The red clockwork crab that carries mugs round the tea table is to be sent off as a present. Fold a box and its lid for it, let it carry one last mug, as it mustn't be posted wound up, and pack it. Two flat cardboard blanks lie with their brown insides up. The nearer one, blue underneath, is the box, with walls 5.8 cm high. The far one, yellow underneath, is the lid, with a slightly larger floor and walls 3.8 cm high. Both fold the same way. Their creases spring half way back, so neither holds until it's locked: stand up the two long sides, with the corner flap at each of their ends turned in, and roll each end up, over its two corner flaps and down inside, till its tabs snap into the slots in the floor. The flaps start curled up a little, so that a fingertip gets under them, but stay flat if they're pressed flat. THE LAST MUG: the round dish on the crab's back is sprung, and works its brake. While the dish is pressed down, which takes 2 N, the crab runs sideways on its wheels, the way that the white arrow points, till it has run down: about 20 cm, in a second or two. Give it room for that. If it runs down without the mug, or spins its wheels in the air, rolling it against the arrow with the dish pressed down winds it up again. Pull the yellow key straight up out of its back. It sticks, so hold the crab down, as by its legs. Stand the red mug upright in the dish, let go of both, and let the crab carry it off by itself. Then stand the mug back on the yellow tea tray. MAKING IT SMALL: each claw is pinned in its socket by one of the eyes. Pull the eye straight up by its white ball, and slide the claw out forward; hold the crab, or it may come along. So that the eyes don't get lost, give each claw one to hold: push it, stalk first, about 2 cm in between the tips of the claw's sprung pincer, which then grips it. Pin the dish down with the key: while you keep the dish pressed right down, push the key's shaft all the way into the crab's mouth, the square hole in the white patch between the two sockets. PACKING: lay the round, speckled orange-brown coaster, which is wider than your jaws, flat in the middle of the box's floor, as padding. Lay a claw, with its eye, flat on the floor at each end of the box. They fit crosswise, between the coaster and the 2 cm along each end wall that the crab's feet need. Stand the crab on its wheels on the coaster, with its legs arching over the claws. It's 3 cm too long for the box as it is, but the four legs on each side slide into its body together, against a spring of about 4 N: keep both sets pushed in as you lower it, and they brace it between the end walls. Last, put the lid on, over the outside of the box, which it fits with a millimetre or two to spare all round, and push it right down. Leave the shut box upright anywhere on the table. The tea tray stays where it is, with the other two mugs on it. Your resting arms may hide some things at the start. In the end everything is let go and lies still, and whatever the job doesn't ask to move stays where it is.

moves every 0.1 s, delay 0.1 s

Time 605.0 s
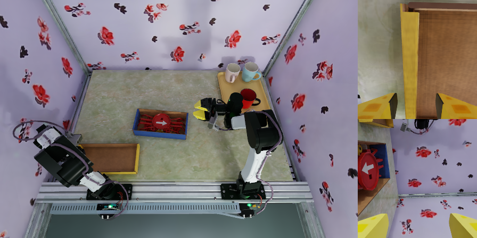C560 R521697377400500497500400502058 L382733327502600499600498505037

L498509503
L498509503
L498509503
L498508503
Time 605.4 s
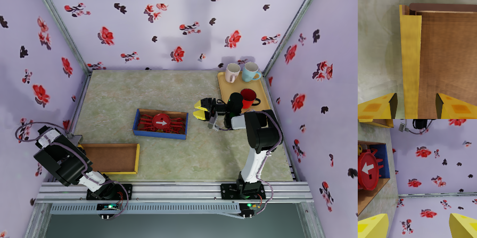C560 R521697377400500497500400502058 L382736327502600499600498505037

L499505503501503500491
L499502503501503500491
L499500502501503500482
L499499502501503501482
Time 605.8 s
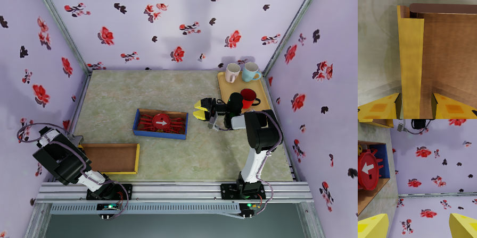C560 R521697377400500497500400502058 L382737327502600499600498505026

L499499501500502501485
L500499501500502500489
L500499501500502500492
L500499502501502500493
